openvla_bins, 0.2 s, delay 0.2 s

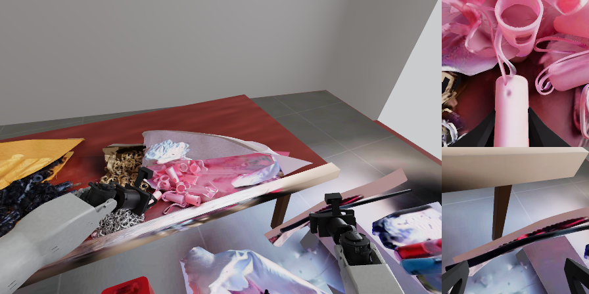R 362 231 756, 11 -14 98, 98 -13 -13, 89. L -241 184 756, 35 24 91, 85 32 -41, 28. Base. Camera 628, 0 -79 -61

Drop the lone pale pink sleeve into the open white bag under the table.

128 128 128 128 128 128 254 129 128 125 128 129 128 0 128 128 128
